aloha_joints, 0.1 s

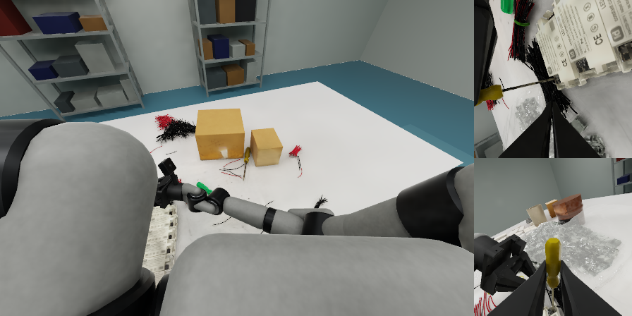R joints -9 -7 -66 -74 28 -1 -19, 359 361 109, 11 99 -1, 93 -11 -36, 17. L joints -30 98 -77 -100 -27 -20 19, 311 400 47, 61 -33 -73, -72 16 -67, 2. Torso joints 613. Base. Camera 61 58 574, 69 1 -73, 2 -100 1
[-0.519, 1.708, -1.341, -1.749, -0.465, -0.343, 0.334, 0.02, -0.157, -0.119, -1.155, -1.292, 0.489, -0.013, -0.327, 0.19, 0.613, 0.000, 0.000, 0.000]

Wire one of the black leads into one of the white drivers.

[-0.518, 1.707, -1.341, -1.749, -0.465, -0.340, 0.334, 0.00, -0.161, -0.114, -1.159, -1.300, 0.493, 0.000, -0.319, 0.00, 0.613, 0.000, 0.000, 0.000]
